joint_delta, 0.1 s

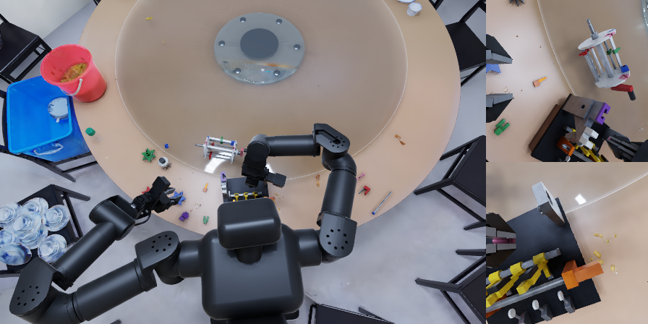R joints -85 -25 98 -106 49 -72 51, 294 -46 150, 1 3 -100, -93 38 1, 7. L joints -59 117 -83 -149 63 28 -15, 255 289 219, 36 -44 -82, -77 -64 0, 37. Camera 10 4 1258, 33 -1 -94, -9 -100 -2

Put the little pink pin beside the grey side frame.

R501544512539529504474493 L500500500500500500500501
